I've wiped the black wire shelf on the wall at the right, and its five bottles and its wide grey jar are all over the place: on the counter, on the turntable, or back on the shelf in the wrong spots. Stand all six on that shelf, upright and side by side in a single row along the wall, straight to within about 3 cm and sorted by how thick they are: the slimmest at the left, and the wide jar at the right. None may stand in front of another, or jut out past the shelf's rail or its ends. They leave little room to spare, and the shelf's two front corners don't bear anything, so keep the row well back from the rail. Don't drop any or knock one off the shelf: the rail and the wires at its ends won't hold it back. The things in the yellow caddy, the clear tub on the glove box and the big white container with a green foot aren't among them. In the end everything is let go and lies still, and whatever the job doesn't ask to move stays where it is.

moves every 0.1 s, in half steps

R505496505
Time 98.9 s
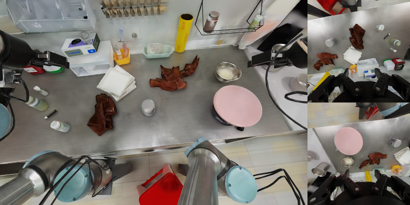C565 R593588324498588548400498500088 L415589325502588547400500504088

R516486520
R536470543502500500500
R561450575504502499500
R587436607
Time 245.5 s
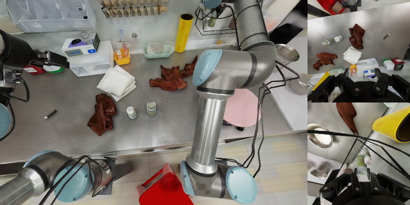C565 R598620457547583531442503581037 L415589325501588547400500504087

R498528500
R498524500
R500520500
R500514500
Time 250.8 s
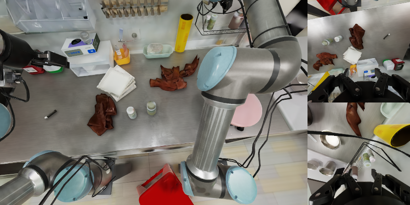C565 R595607444547583531442503581070 L415589325501588547400500504087

R499502494
R499502496
R500504498
R500504498
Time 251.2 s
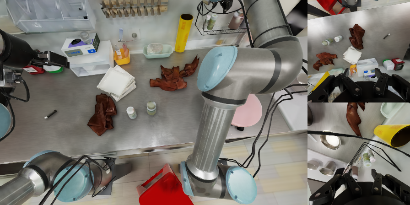C565 R595606444547583531442503581070 L415589325501588547400500504087

R500504498
hold
hold
hold
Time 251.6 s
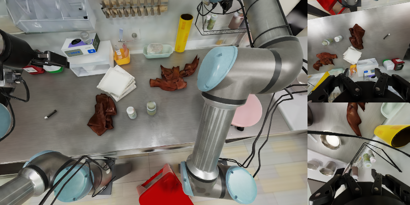C565 R595607444547583531442503581070 L415589325501588547400500504087

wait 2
R492502501500498500500
R467508499500494500500
R429518498500486500500
R381530492500478500500
R330542480502470502500
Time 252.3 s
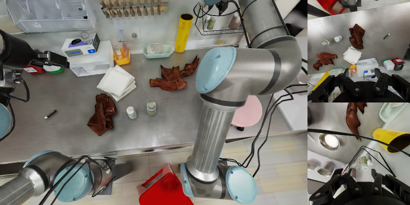C565 R588609443546583533438503578070 L415589325501588547400500504087

R283556464502460502500
R241568443502454502500
R290556449502462500500
R268566426502456500500
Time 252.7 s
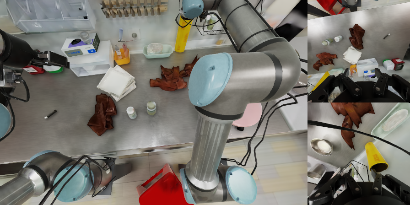C565 R561616438539582541426502567070 L415589325501588547400500504087

R245574397504452499500
R294562411502460500500
R266572378504452499500
R330554405502464500500
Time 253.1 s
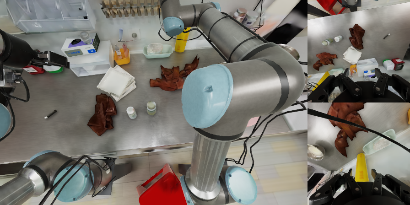C565 R534624427531582549415501552070 L415589325501588547400500504087

R299566366504456499500
R275578323504448499500
R316566349504458499500
R301576307504450499500
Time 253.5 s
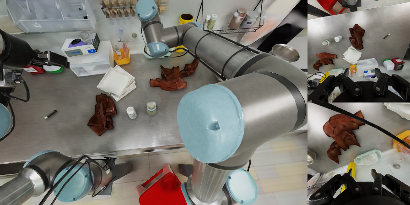C565 R509632410522581555406501535070 L415589325501588547400500504087

R357556352502462500500
R344566310504454501500
R337576270504448501500
R370562307504458501500
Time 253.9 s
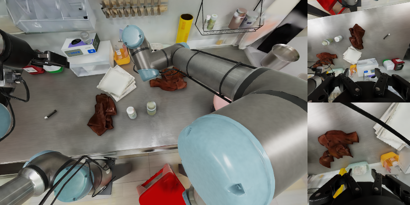C565 R490640387511580559402500517070 L415589325501588547400500504087

R372568272504452501500
R384570250504448499500
R413556298504458499500
R421558276504456499500
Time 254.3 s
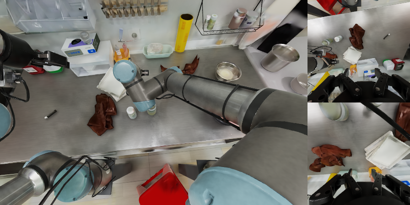C565 R475648360499579562400500498070 L415589325501588547400500504087

R436558269504456499500
R449558259504454501500
R462556263504454501500
R477550285504458501500
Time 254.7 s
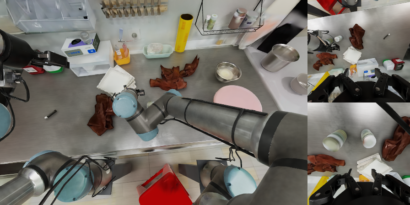C565 R468655333487578562402500479070 L415589325501588547400500504087

R488540322504466501500
R496528369502474500500
R498518417502484500500
R500510453500490500500
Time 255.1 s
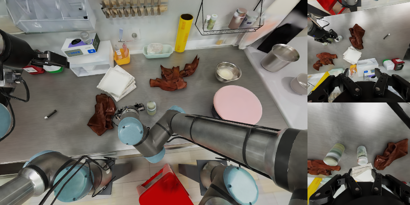C565 R467658315480577561405500468070 L415589325501588547400500504087

R500506476
R500502488
R499502494
hold
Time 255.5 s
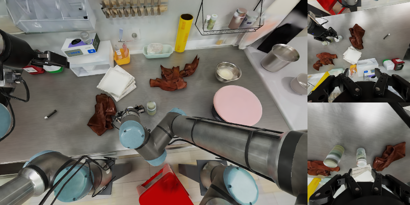C565 R467659313479577560406500467070 L415589325501588547400500504087

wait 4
R497508509
R495518517
R493518517
R493526519
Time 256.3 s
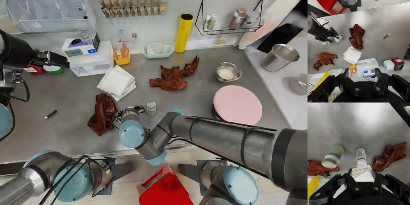C565 R467661314478577560406500466070 L415589325501588547400500504087

R494532515
R496530513
R497536509
R499540506
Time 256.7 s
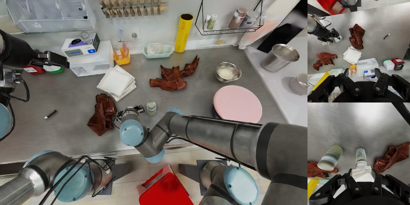C565 R466664315478577560406500466070 L415589325501588547400500504087

R501538504
R500534502500500500495
R502528502500500500495
R502522502500500500490
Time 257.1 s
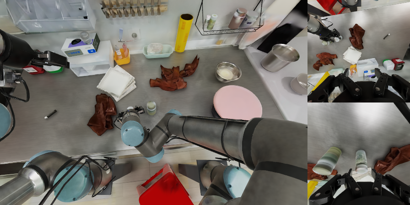C565 R466668315478577560406500466067 L415589325501588547400500504087

R502518502500502500490
R502512502500502500489
R502508502500502500489
R502506502500502500460
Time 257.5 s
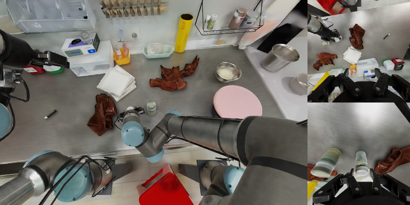C565 R466670315478577560406500466057 L415589325501588547400500504087

R500504500500500500460
R500502500500500500460
R500502500500500500460
R500500500500500500460
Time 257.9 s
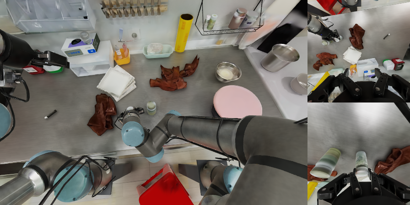C565 R466670316478577560406500467044 L415589325501588547400500504087

R500500500500500500460
R500500500500500500460
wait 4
R500488500
R500476500
R504464497
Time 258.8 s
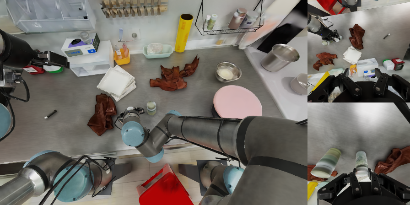C565 R466670315479577560406500467043 L415589325501588547400500504087

R504454497
R506450497
R507448495
R513452492
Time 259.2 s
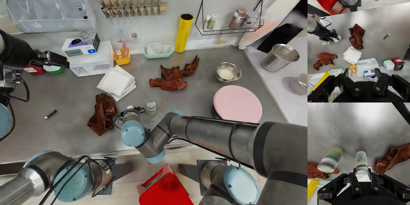C565 R467665315479577560406500467043 L415589325501588547400500504087

R518456487
R524460484
R527464479
R522472484
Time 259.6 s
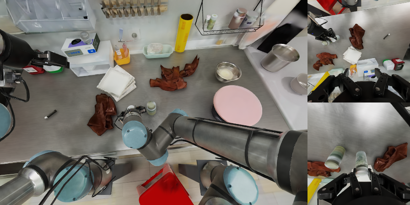C565 R470660313479577560406500467043 L415589325501588547400500504087

R516480489
R509488494
R506492497
R502494500
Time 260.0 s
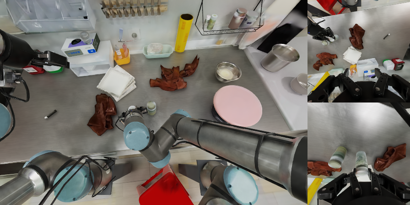C565 R471658312479577560406500467043 L415589325501588547400500504087

R500496500
hold
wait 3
R500498510
R499490533500506500490
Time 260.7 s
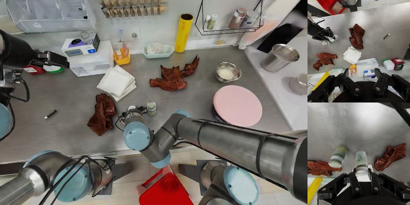C565 R471658312478577560406500467043 L415589325501588547400500504087

R502480569500512500490
R503468615500520498490
R514454664500528498490
R528440712500536498490
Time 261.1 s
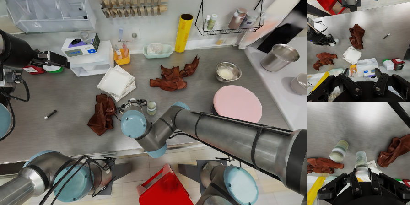C565 R472654324483577562404500473043 L415589325501588547400500504087

R549426753500544500490
R545440705500536500490
R570428730500540500490
R600416753500546500490
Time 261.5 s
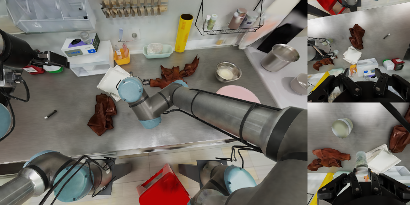C565 R477646351494577564401500490043 L415589325501588547400500504087

R588432706500538500490
R624418737500544498490
R596438672500532498490
R639422706500540498490
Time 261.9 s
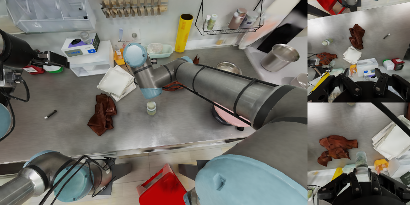C565 R490637378505577564400501506043 L415589325501588547400500504087

R684404732500548500490
R658420690500540500490
R704404709500548500490
R657430650500536500490
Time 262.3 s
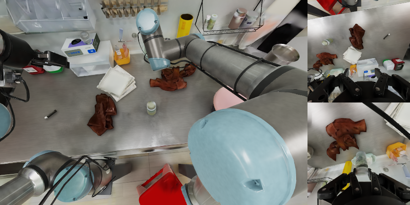C565 R510626403516577562403501524043 L415589325501588547400500504087

R705414666500542500490
R659436621500532500490
R710418637500540498490
R665438602500530498490
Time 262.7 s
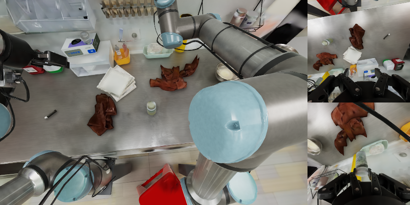C565 R532617420525577559408501539043 L415589325501588547400500504087

R716422613500538498490
R759410612500544500490
R716426589500536500490
R745418582500540500490
